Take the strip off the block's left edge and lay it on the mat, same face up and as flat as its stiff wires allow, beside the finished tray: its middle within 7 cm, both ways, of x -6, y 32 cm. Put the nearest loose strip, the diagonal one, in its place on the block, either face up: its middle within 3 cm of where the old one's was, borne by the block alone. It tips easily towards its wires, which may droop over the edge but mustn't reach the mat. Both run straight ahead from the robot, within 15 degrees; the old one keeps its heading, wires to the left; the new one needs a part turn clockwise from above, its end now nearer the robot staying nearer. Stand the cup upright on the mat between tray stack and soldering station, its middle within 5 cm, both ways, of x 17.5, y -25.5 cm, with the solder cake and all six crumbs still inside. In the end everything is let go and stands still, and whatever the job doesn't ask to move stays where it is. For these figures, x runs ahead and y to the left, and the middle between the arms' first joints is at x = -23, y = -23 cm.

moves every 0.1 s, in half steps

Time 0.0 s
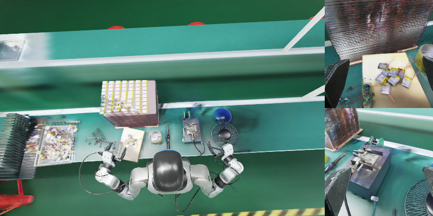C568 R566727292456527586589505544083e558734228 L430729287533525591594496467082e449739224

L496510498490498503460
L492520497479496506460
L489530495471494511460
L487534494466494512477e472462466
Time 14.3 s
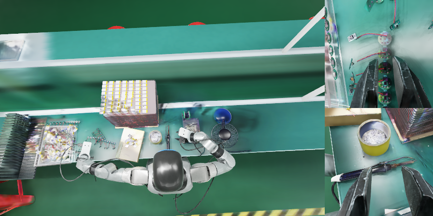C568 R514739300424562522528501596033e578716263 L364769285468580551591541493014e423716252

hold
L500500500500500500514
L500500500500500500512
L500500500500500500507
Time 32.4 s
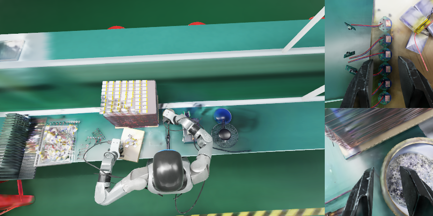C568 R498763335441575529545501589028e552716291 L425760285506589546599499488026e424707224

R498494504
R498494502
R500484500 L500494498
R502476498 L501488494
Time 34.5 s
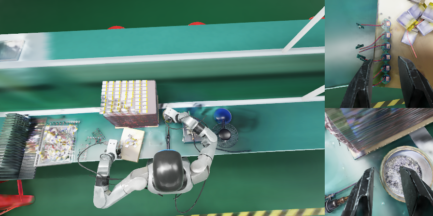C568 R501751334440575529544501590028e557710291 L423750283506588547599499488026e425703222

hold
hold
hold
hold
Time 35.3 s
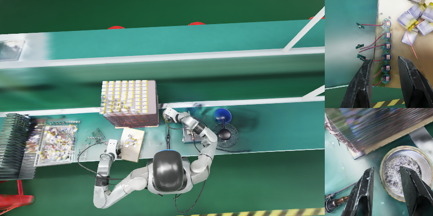C568 R501751334440575529544501590028e557710291 L423750283506588547599499488026e425703222

done
